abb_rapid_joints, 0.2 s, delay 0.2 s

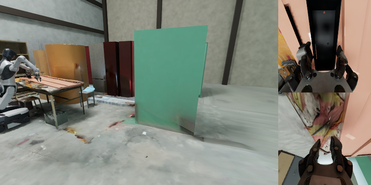R joints 84 -52 -131 -108 -43 -33 0, 240 -568 97, 0 -13 -99, 96 -27 3, 32. L joints 152 73 -99 -52 -130 51 -4, 566 453 94, 11 41 -91, 97 -26 0, 77. Camera -1482 -3700 657, 88 39 -28, 40 -92 0
T_ROB_R: MoveAbsJ [83.8,-51.5,-131.4,-108.3,-42.8,-32.9,0.1], vmax, fine, tool0;
T_ROB_R: g_MoveTo 31.9;
T_ROB_L: MoveAbsJ [152.4,72.8,-98.9,-52.2,-130.1,51.3,-4.2], vmax, fine, tool0;
T_ROB_L: g_MoveTo 77.3;

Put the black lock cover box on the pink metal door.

T_ROB_R: MoveAbsJ [82.6,-50.5,-132.8,-105.5,-39.8,-34.6,0.6], vmax, fine, tool0;
T_ROB_R: g_MoveTo 31.6;
T_ROB_L: MoveAbsJ [153.7,74.4,-96.0,-51.6,-131.7,49.7,-5.1], vmax, fine, tool0;
T_ROB_L: g_MoveTo 36.7;
